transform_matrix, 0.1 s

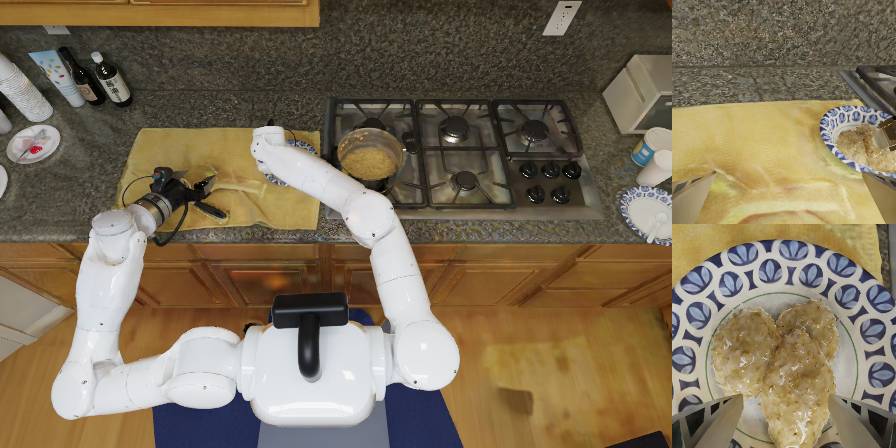R 638 80 77, 50 -5 -86, 5 -99 9, 46. L 530 311 191, 84 -34 -41, -32 -94 13, 85. Camera -133 -28 1075, 48 -3 -87, -5 -100 1
right matrix: 0.865 0.048 0.499 0.638 0.086 -0.995 -0.053 0.080 0.494 0.089 -0.865 0.077; gripper: 0.046
left matrix: 0.430 -0.319 0.845 0.530 -0.024 -0.939 -0.342 0.311 0.903 0.126 -0.411 0.191; gripper: 0.085

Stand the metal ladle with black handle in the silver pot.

right matrix: 0.859 0.078 0.506 0.631 0.108 -0.994 -0.029 0.091 0.500 0.079 -0.862 0.099
left matrix: 0.430 -0.329 0.841 0.521 -0.022 -0.935 -0.355 0.341 0.903 0.134 -0.409 0.197
